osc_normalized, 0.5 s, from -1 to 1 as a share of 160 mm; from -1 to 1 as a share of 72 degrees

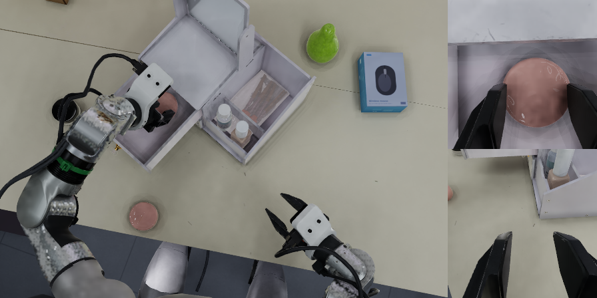R 232 -59 106, 45 78 -43, 86 -51 -1, 35. L 358 199 89, 50 -26 -82, -47 -88 -1, 46. Camera 141 14 853, 21 6 -98, 28 -96 0

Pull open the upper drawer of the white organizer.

[0.000, 0.000, 0.000, 0.000, 0.000, 0.000, 0.09, 0.002, 0.000, 0.000, 0.000, -0.003, 0.001, -0.66]
